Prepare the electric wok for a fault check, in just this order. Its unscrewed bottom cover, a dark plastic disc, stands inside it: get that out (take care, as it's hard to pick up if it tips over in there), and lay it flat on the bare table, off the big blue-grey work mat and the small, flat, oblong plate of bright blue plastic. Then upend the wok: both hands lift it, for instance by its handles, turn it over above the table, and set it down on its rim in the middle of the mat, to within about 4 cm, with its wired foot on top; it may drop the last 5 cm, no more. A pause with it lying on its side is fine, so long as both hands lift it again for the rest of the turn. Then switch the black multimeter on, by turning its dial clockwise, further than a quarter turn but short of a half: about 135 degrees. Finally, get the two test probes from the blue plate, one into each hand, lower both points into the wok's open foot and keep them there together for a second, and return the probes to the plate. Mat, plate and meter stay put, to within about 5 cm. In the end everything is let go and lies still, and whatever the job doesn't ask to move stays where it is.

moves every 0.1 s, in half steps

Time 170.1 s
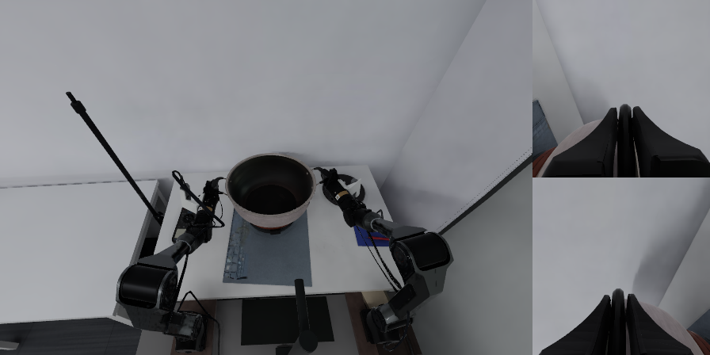C549 R553670403472517594516598487012 L450669391506517598513402516013

R524398488486510499490 L518398519489510496490
R522396489484510500490 L518398519486510496490
R516398494484506500490 L514402517485506494490
R511400501484504500490 L509402514486504496490
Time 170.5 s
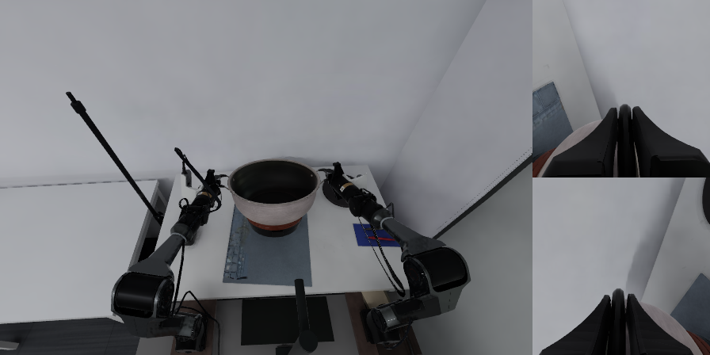C549 R556667399477540589517592464012 L452666392511540591513409538012

R507406505483502501490 L505410509485502494490
R504410507484500500490 L504414507485500494490
R505418509484500500490 L505422509485500494490
R503432510480500501490 L505434509482500494490
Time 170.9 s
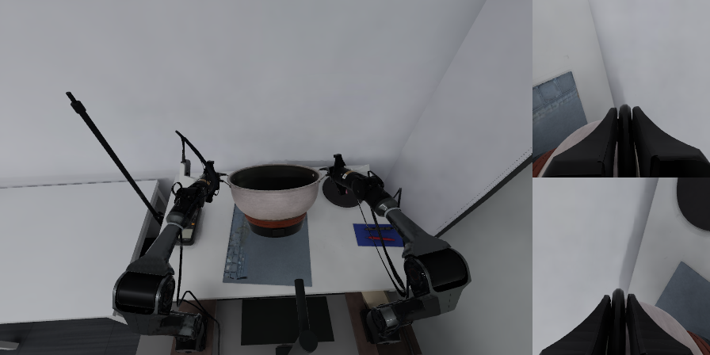C549 R556663399478557579518582446012 L453662392512558581512418556012

R502448509477502501490 L502452509479500494490
R504462505474502501490 L502464506475500495490
R506472498472504500490 L505474506474502494490
R508478491472506500490 L508482506471504493490
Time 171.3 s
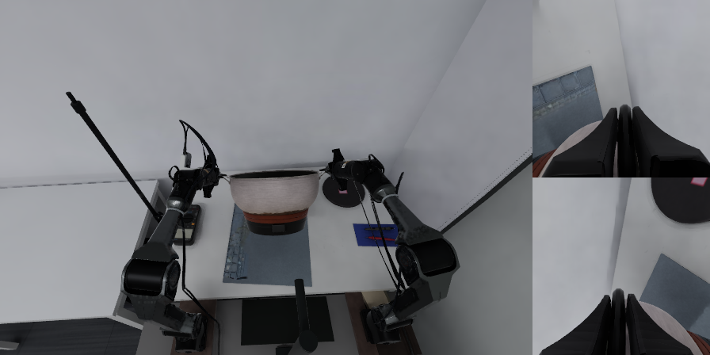C549 R556663399479573565519569430012 L453663393513573567512432572012

R511492483469510500490 L512494508471506493490
R512502477466512500490 L515504508468508493490
R514516473464512501490 L516520510466510494490
R514528467464514501490 L516530507465510493490
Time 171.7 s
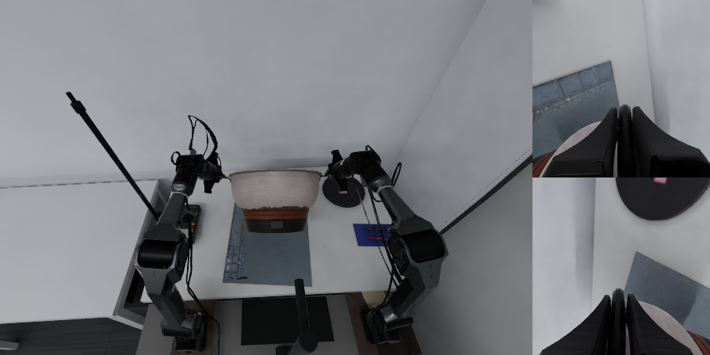C549 R557669397482585550515553416012 L454668397516585550516448584012

R513530466469512503490 L518532503469510495490
R511530467473512502490 L516530497474508494490
R510520471480508501490 L514518491482504494490
R506512474486506502490 L511510485488502495490
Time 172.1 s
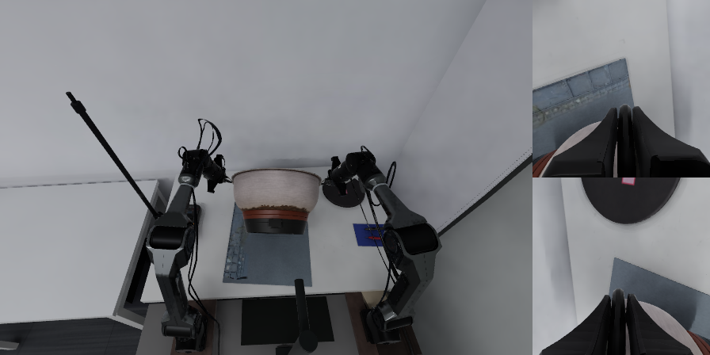C549 R559677395485590540511542410012 L455677400518590539521458588012

R505510475491504502490 L507506481490500495490
R503510476494504502490 L508506478493500495490
R503508479 L506504479495498494490
R503504482 L506502479495498494490
